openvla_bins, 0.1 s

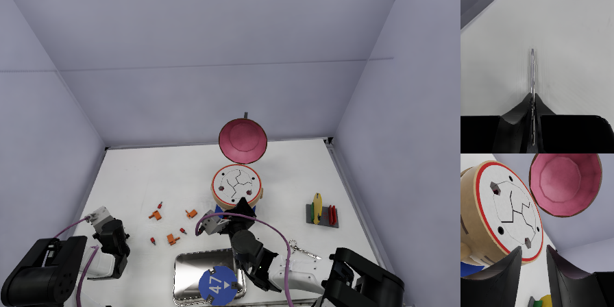R 30 162 756, -23 -70 67, 46 -69 -56, 30. L -451 298 887, -62 -24 75, 74 -51 44, 4. Camera 878, -2 -65 -76

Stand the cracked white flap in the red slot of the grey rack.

128 128 128 128 128 128 89 136 118 125 120 137 138 0
